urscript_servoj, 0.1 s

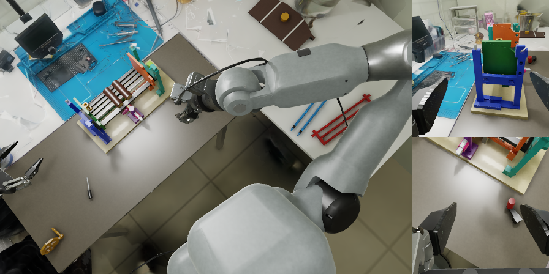R joints -100 -38 80 130 136 -42 32, 422 -91 189, 45 24 -86, 66 -74 14, 70. L joints 120 20 -56 -73 -104 -26 72, 525 329 213, 40 -90 -17, -91 -41 1, 84. Camera 98 34 1074, 22 -14 -96, -55 -84 0
servoj([-1.7403, -0.6573, 1.3918, 2.2637, 2.3699, -0.7298, 0.5554]) # right
rq_move(78) # right
servoj([2.0965, 0.3425, -0.9859, -1.2683, -1.8100, -0.4528, 1.2645]) # left
rq_move(43) # left

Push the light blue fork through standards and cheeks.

servoj([-1.2207, -0.5738, 0.8053, 2.3681, 1.9509, -0.7255, 0.0822]) # right
rq_move(42) # left
